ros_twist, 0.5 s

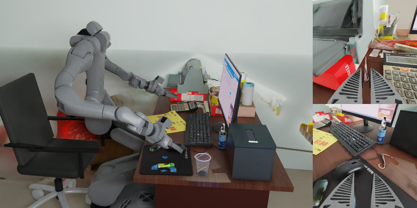R 487 -328 49, 47 58 -66, 76 -65 -2, 50. L 441 469 54, 84 34 -43, 34 -94 -7, 21. Camera 548 -1760 810, -11 93 -34, 99 11 0

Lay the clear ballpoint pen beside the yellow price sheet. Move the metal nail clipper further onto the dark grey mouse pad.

right_twist: {linear: {x: 0.164, y: 0.008, z: -0.004}, angular: {x: -0.01, y: 0.00, z: -0.02}}
right_gripper: {position: 0.052}
left_twist: {linear: {x: 0.000, y: 0.000, z: 0.000}, angular: {x: 0.00, y: 0.00, z: 0.00}}
left_gripper: {position: 0.022}
